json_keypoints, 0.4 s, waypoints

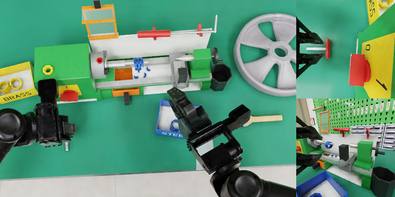R 483 -42 167, 83 43 -35, -31 -16 -94, 37. L 422 282 36, 15 2 -99, 12 -99 0, 26. Camera 139 38 1089, 35 -1 -94, -3 -100 0
{"right": {"points": [383.0, -94.0, 208.3, 491.5, -37.3, 193.4, 473.9, -46.3, 140.0]}, "left": {"points": [404.0, 279.8, 154.2, 424.4, 259.6, 35.5, 419.1, 304.9, 35.6]}}

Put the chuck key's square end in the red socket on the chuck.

{"right": {"points": [383.5, -93.6, 208.1, 492.6, -36.7, 194.7, 474.0, -46.1, 138.4]}, "left": {"points": [400.2, 278.1, 132.3, 420.4, 257.3, 13.5, 415.1, 303.4, 13.6]}}
